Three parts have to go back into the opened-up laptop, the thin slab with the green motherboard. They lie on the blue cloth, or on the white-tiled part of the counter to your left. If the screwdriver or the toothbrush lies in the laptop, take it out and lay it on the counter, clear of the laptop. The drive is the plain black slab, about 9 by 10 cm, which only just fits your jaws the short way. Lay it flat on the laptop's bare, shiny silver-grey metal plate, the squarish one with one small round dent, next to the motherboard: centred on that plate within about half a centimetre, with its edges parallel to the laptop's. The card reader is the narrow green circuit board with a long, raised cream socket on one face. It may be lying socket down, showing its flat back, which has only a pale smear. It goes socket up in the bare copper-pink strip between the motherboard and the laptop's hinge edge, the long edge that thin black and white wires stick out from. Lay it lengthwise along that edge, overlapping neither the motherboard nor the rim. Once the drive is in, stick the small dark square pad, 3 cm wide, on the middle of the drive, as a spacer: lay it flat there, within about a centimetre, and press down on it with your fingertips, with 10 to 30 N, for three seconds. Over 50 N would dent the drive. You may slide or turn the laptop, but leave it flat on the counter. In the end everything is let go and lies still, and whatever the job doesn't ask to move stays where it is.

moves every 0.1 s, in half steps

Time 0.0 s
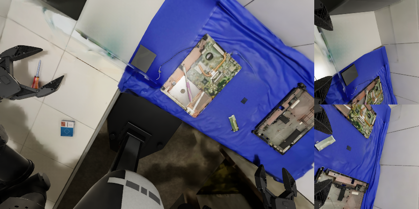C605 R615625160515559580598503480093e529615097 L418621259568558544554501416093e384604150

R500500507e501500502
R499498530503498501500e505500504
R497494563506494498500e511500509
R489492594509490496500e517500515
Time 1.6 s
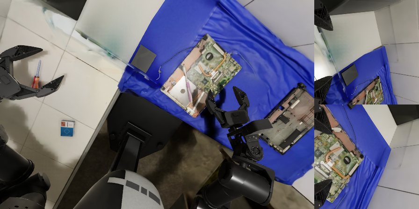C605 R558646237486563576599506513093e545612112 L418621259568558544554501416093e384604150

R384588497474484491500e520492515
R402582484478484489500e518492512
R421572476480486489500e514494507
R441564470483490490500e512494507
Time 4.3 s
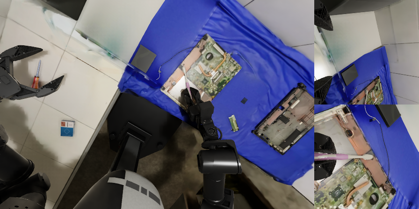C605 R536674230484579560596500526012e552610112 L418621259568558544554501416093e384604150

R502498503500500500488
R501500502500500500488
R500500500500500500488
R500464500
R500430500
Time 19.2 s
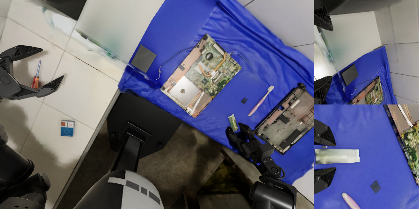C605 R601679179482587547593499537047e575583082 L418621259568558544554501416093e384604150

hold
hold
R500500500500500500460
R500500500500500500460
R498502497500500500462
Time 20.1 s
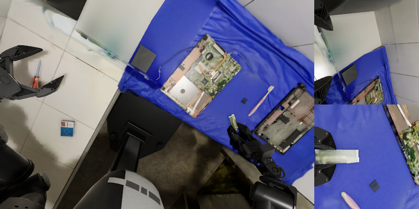C605 R601678179482586547593499537028e576582081 L418621259568558544554501416093e384604150

R499414496
R505428504
R501476502
R494504495
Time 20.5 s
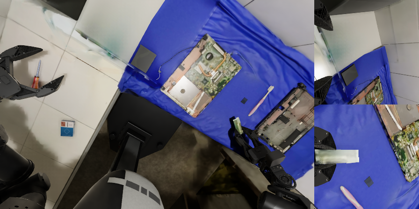C605 R602668179483586547593499537028e578576079 L418621259568558544554501416093e384604150

hold
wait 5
R448486538510492510490e496514508
R315436626538472535490e481548522
R166338706572448562490e462586543
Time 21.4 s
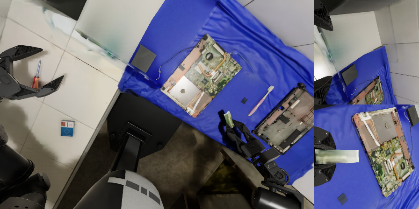C605 R576658195461572558587506550028e575581081 L418621259568558544554501416093e384604150

R263372635552462544490e472562534
R255302609563456546490e467564547
R335356567544470533490e476544536
R276270551563456542490e464558554
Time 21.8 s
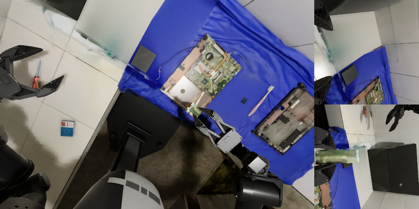C605 R533628215431534563569506572028e570593088 L418621259568558544554501416093e384604150

R367346525541474528490e477536537
R345298499551466533490e469540547
R388334485542472527490e475532541
R427394485527482515490e483520528
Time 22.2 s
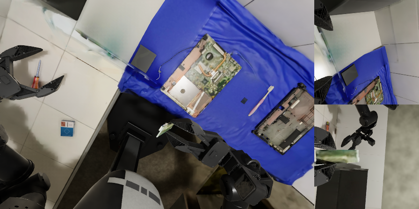C605 R503588216414495550550492586028e564601097 L418621259568558544554501416093e384604150

R487482499505496504490
hold
hold
hold
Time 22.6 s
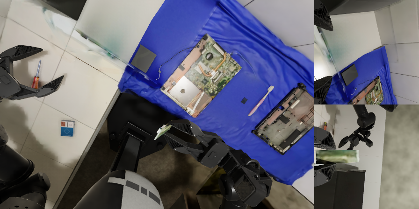C605 R502587216413494549550491586028e563601097 L418621259568558544554501416093e384604150

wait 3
L517498500501504497500e501502504
L565492497503518486500e504508517
L626480489504536473500e508516533
L673468474506552462500e514522549
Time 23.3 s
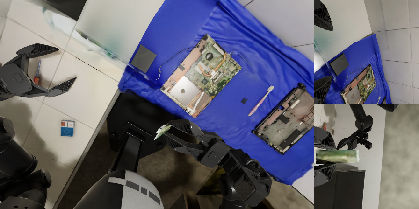C605 R502587216413493549549491586028e563601098 L436618257582547532538497407093e385606154

L701448455508562456500e516524559
L704430431507568449500e521524566
L691416408507570447500e522522572
L662410397506568448500e523518569
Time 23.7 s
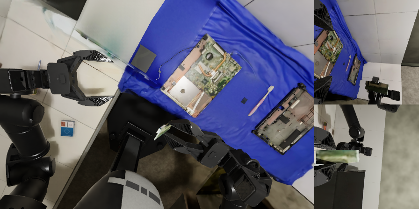C605 R502587216413493549549491587028e563601098 L475602241599512489489497401093e389610167

L630412392503564452500e523514566
L595420399502556457500e522510560
L567436413501546466500e517506549
L543454435499534474500e513502537
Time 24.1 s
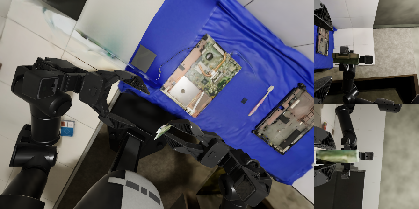C605 R502587216413493549549491587028e563601098 L492586222588485454455507411093e393612177

L523474463500520486500e507502522
L509492484499508496500e503500508
L502498496
hold
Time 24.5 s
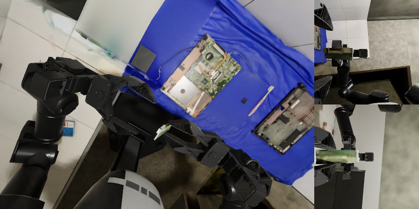C605 R502587216413493549549491587028e563601098 L494584219584481449450509414093e394612180

hold
hold
L505498497500500500460
L510496493500500500460
L513496491500500500460
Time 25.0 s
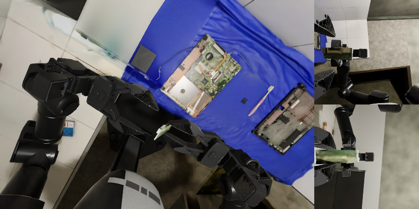C605 R502587216413493549549491587028e563601098 L495584218584481449450509414069e394612180

L512496492500500500478
L510496493500500500492e492496506
L510496493e490494507
L507498493
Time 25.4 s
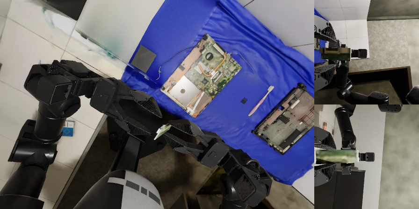C605 R502587216413493549549491587028e563601098 L497583217584481449450509414048e393612181

L505498494
L505498494
L507498495
L507498495
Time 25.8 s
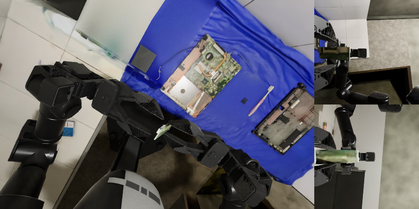C605 R502587216413493549549491587028e563601098 L498583216584481449450509414048e393612181

L507496495
L507496495
L508496494
L508496494
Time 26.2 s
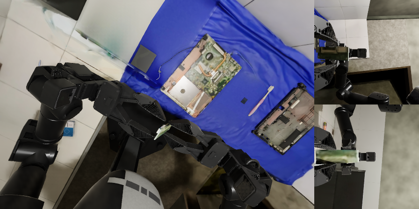C605 R502587216413493549549491587028e563601098 L499582215584481449450509414048e394612181

L507496495
L507498495
L507498495
L505498497e493496505
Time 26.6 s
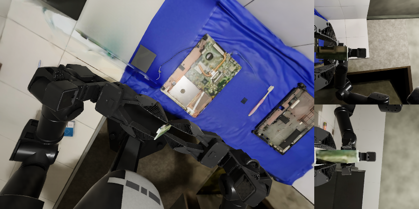C605 R502587216413493549549491587028e563601098 L500582215584481449450509414048e394612181

Le493496505
hold
hold
hold
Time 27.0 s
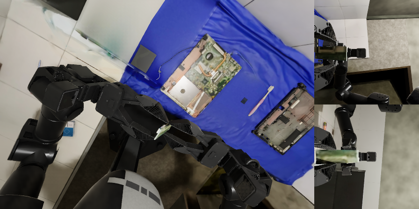C605 R502587216413493549549491587028e563601098 L501581214584481449450509414048e393612181

L500500500500500500460
L500500500500500500460
L500500500500500500463
L500500500500500500473
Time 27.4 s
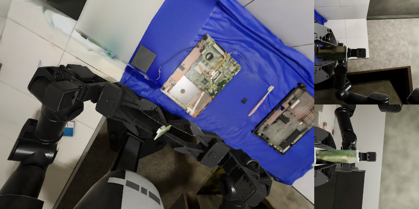C605 R502587216413493549549491587028e563601098 L501581214584481449450509414028e393612181

L500500500500500500473
L500500500500500500473
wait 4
R500500500500500500532
R500500500500500500532
R500500500500500500529
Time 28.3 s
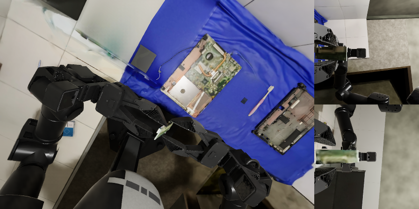C605 R502587216413493549549491587052e563601098 L501581214584481449450509414028e393612181

R500500500500500500512
hold
hold
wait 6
R505498494e498500494
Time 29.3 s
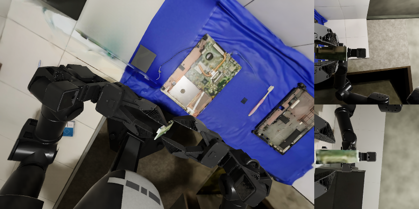C605 R502587216413493549549491587059e563601097 L501581214584481449450509414028e393612181

R521496481501500502500e492500481
R541494465501500504500e485502464
R559494448502502506500e477502448
R572496432502504506500e470498435
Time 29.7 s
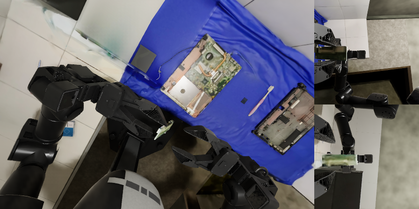C605 R509585209413491548549491587059e560602092 L501581214584481449450509414028e393612181

R577502418e466494426
R578504408e465488424
R573506402499502498500e466482426
R563510404498502494500e469478429
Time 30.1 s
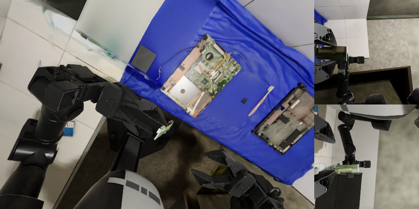C605 R525586188413490548549491587059e553599076 L501581214584481449450509414028e393612181

R550510413497502492500e473476439
R535506430497502495500e477480453
R521504457e485486471
R508502483e494494487
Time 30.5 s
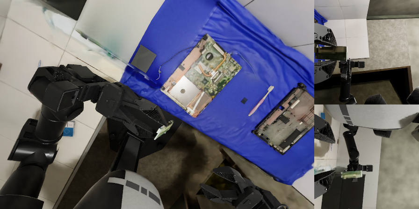C605 R532587176413493549550491586059e549596067 L501581214584481449450509414028e393612181

R502502496
hold
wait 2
L506504501e504500502
L517510503506500501490e510502510
